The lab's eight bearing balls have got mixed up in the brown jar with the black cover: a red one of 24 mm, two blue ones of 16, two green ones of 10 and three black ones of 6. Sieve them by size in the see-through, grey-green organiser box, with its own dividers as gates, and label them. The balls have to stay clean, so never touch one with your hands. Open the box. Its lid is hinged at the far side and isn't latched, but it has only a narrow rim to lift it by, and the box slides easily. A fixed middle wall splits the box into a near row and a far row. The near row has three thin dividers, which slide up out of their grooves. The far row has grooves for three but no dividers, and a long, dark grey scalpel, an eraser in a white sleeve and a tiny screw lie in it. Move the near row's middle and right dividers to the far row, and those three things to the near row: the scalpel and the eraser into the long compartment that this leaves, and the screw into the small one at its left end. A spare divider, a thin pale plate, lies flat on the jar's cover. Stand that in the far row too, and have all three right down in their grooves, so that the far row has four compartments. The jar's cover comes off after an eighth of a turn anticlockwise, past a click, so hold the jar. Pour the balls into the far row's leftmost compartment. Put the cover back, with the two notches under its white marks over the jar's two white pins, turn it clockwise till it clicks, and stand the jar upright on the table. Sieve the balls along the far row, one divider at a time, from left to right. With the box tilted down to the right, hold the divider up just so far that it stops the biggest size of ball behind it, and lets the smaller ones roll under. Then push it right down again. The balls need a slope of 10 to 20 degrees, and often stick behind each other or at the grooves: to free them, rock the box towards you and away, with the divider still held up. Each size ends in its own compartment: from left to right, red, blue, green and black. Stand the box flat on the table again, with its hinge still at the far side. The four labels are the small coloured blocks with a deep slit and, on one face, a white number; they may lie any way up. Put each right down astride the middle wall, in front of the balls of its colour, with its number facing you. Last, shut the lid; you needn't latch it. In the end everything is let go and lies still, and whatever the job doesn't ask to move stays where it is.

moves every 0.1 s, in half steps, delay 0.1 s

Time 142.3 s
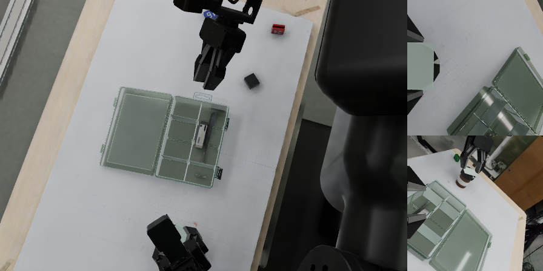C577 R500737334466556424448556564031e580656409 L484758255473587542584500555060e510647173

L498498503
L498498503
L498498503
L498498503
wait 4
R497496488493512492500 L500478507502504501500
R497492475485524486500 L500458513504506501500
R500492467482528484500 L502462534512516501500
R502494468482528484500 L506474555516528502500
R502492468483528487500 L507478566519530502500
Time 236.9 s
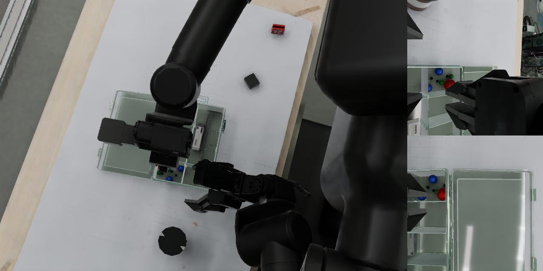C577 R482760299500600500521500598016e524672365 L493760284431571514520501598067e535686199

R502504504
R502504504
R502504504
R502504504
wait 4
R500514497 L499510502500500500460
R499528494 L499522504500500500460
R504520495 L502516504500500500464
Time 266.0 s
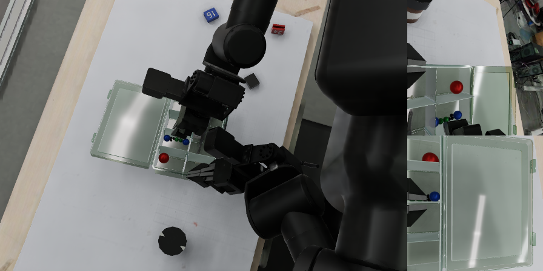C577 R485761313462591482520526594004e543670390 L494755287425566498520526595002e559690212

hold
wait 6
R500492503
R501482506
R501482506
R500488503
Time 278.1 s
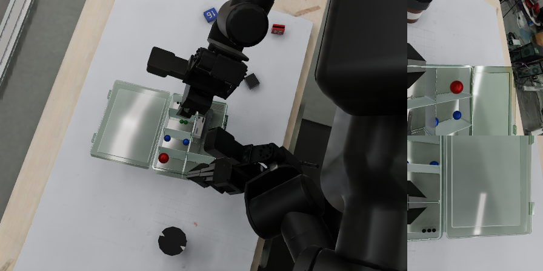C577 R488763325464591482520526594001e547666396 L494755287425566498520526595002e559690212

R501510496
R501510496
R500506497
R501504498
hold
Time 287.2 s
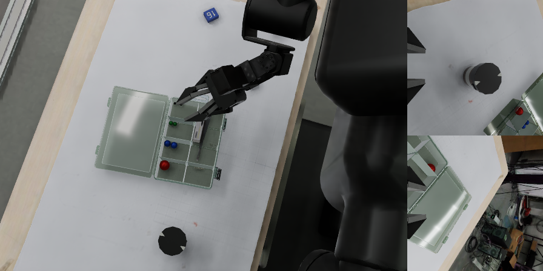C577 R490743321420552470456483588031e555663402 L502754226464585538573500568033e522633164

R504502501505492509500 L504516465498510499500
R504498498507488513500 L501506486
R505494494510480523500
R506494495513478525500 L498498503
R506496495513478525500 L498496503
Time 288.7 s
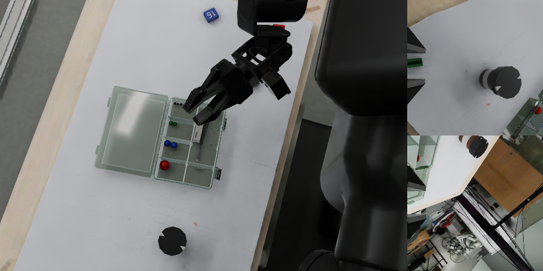C577 R494735316425512435450426545031e552662401 L503758220468587538577500564033e521632164

R502492497514478528500
R501492496513478525500
R498496499509488515500
hold
hold
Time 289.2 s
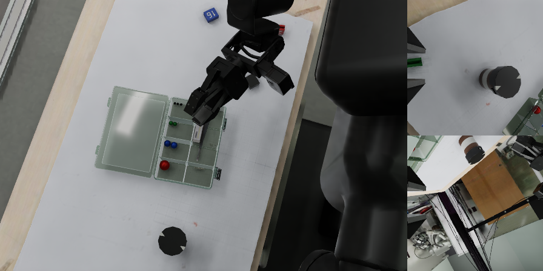C577 R494733315435505424460414530031e548661401 L503758220468587539577500564033e521632164

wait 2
L499516494500486500500
L500532487500472500500
L503524487498480499500
L500522493498492499500
L498526496500494500500
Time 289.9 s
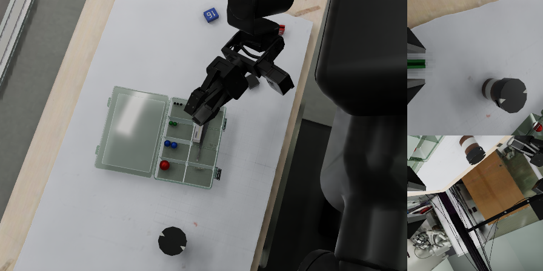C577 R494734315435505424460413529031e548661401 L503762218464587534569500573033e527637164

L501524496
L499520494500496500500
L499516494
L502514497
L501516498
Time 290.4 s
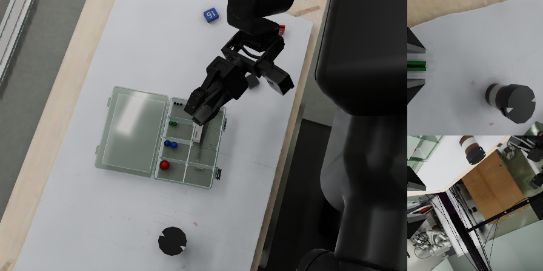C577 R494734315435505424460413529031e548661401 L503767218462586533566500575033e533642164

L504516498
L502516497
L504510498
L502504497
hold
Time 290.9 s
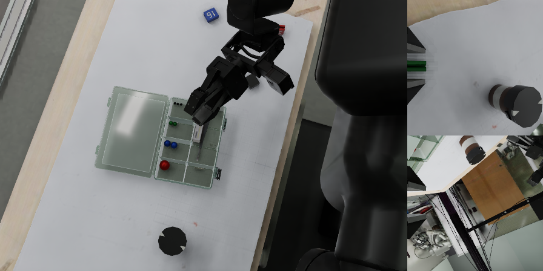C577 R494734315435505424460413529031e548661401 L503769218462586533566500575033e536645165

L504502498
L504502498
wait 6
L500500500500500500495
L500500500500500500495
L500500500500500500490
L500500500500500500490
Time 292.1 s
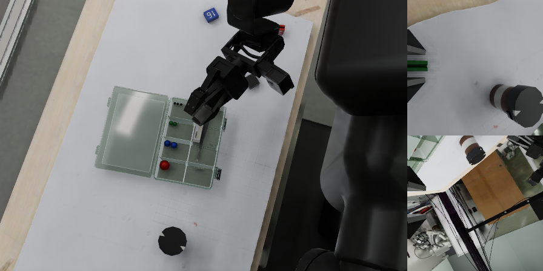C577 R494734315435505424460413529031e548661401 L503770218462587533566500575028e536645165

L500500500500500500490
L500500500500500500490
L500500500500500500490
L500500500500500500492
L500500500500500500493
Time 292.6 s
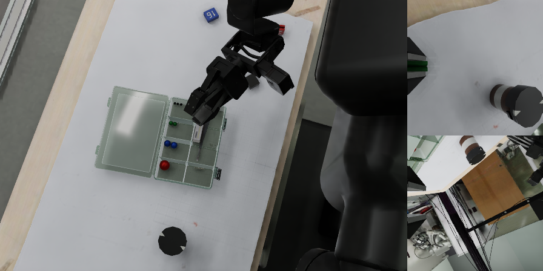C577 R494734315435505424460413529031e548661401 L503770218462587533566500575014e536645165

L500500500500500500495
L500500500500500500495
L500500500500500500505
hold
hold
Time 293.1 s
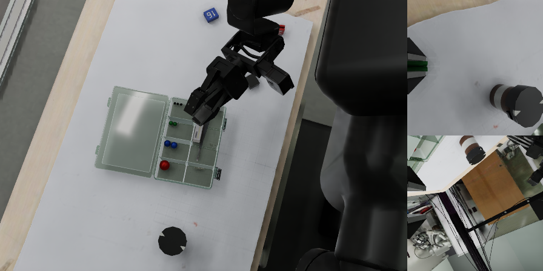C577 R494734315435505424460413529031e548661401 L503770218462587533566500575014e535644165

hold
R506490499502494504500 L500470507502498497500
R510480497502488507500 L497442513505498494500
R509478502502488507500 L497434518506502495500
R513490500506484512500 L502454537514500485500
R518500499508478516500 L502470557521498476500
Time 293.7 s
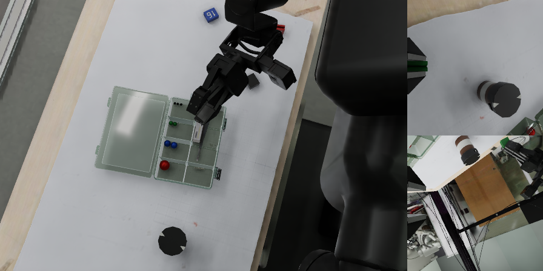C577 R496731314441503419463410524031e547659402 L503760221466587537565493576014e526636164

R517504501508476516500 L491474564524498475500
R517504501508476516500 L486476565524498475500
R517504501508476516500 L486476565524496475500
R516504499508476516500 L483474568525494477500
R507500500505488509500 L483476568525496477500
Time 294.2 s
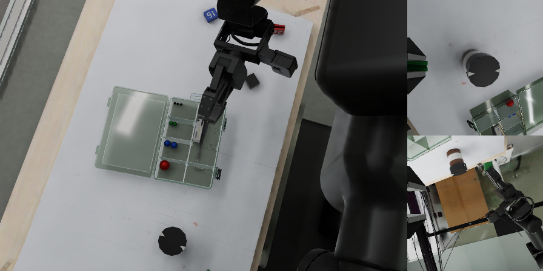C577 R502732314461502408473404509031e543657401 L503754236487583554556461573014e522635165

L482476567525496477500
L478476564525494477500
L481476564525494477500
L480476565525494477500
L480476565524494475500
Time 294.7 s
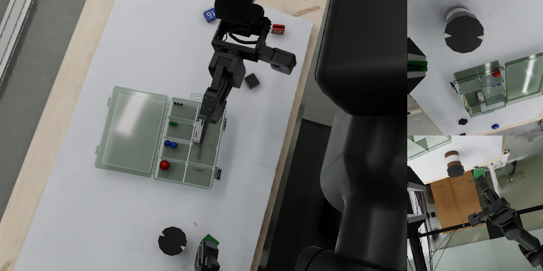C577 R502731314463502407475403507031e542656401 L502749253504569572540433562014e527645166

L481476564524496475500
L483476565525496477500
L483478565525494477500
L486478565524494475500
L487478563524496475500
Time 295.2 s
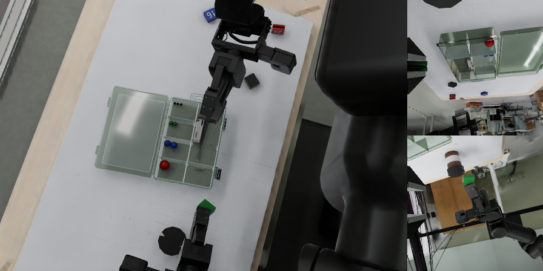C577 R502731314463502407475403507031e542656401 L499743270515549586519413546014e528660174

L487478563525496474500
L486478565525494474500
L486478565525494474500
L492488537514498485500
L491490531511498489500
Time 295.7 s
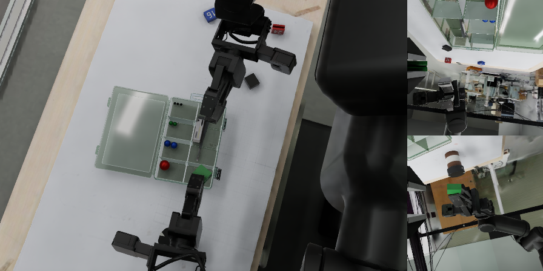C577 R502731314463503407475403507031e542656401 L497737285521525595496404527014e526673185

L492486537515498484500
L494486541515498484500
L495492524509498492500
L497494518508498493500
L498494519509498492500
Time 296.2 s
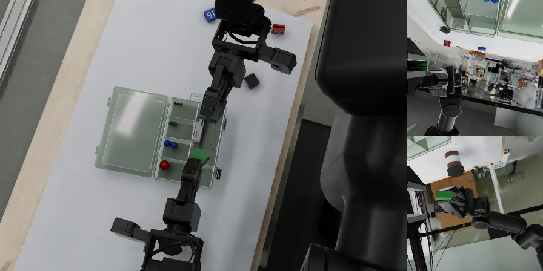C577 R502731314463503407475403507031e542656401 L496735292521513597485403516014e523678191

L497492520509498492500
L497494518505500494500e489504511
L496494515505500494500
L496494515505498494500
L498494516505498494500
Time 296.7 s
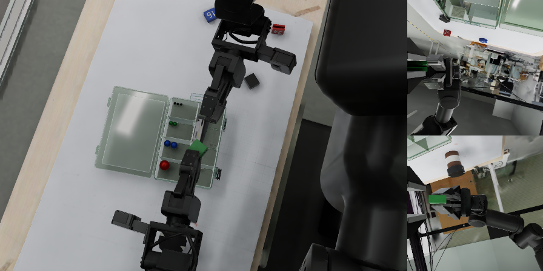C577 R502731314463503407475403507031e542656401 L495733297521506598478403510014e521680195

L499496512505500496500
L498498506
hold
hold
hold
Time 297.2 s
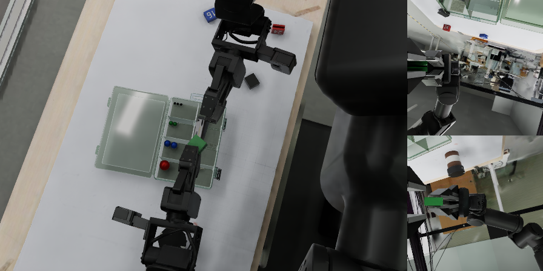C577 R502731314463503407475403507031e542656401 L495733298520503598476403508014e521681197

R493502480
R488504466
R489500461
R492502468
R492500474
R494500478
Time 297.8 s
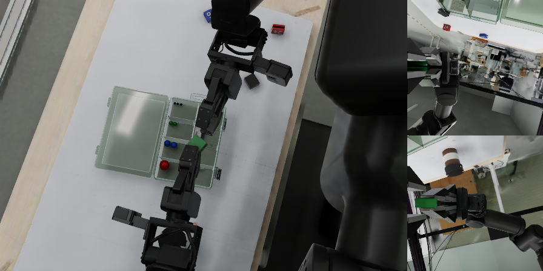C577 R500732307463503407475403507031e540658398 L495733299520502598476403507014e521681197

R493500482
R495500484
R494500485
R495500484
R494500485
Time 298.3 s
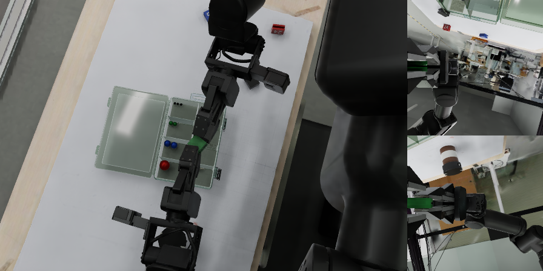C577 R499732304463503407475403507031e538660397 L495733299520502598476403507014e521681197

R497500490
R498500496
hold
hold
R500500497499500502494
R500500497499500502494
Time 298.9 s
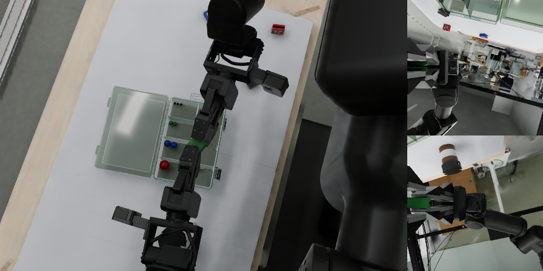C577 R498732302463503407475403507030e538660396 L495733299520502598476403507014e521681197

R500500500500500500488
R500500500500500500488
R500500500500500500488
R500498500499500502490
R500498500500500500492
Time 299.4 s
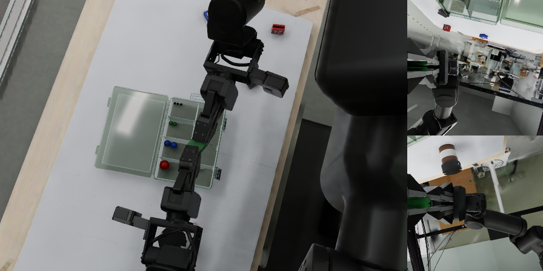C577 R498732302463502407476403507015e538660396 L495733298521503598476403508014e521681197

R500500500500500500492
R500500500500500500495
R500500500500500500495
R500500500500500500504
hold
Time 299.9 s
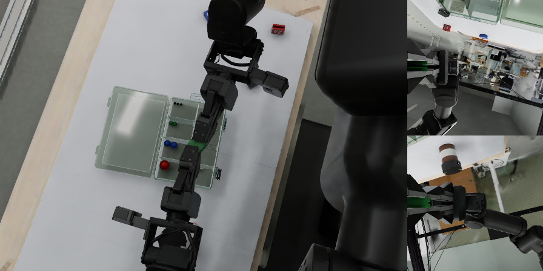C577 R498732302463502407476403507014e538660396 L495733298521503598476403508014e521681197

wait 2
L500498500500500500518
L500498500500500500518
L500502500498500499513
L500504497
L500504497
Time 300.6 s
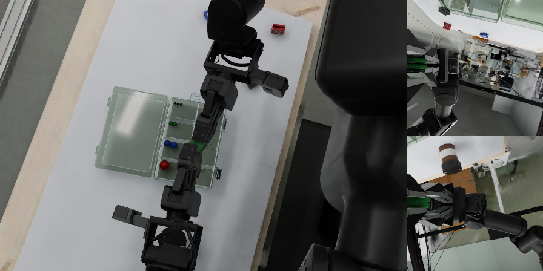C577 R498732302463502407476403507014e538660396 L495732299521502598475403507031e521681197

L500506497
L500506497
L492502468
L485500438
L479504423
L489506446
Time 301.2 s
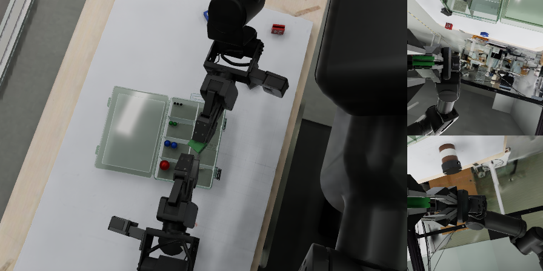C577 R498732302463502407476403507014e538660396 L493731292521501598475403506031e520679194

R502506514504504488500 L487502447498504509500
R505512526510510477500 L486494436502510517500
R502512524512514474500 L485492453503514525500
R496512512514514473500 L493496480506518532500
R495512506513514470500 L498496493506520535500
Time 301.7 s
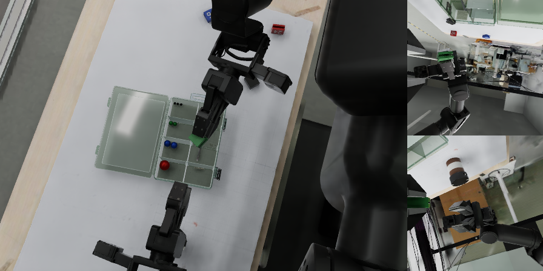C577 R498736306457516411460408502014e541657400 L490729279528502596490401505031e516673189

R494512508512516471500 L495496494504520534500
R492512507514516473500 L496494495506520532500
R492510507515514471500 L496496495507520533500
R491508505512514471500 L499496494507520533500
R491508505514514473500 L498496496504518534500
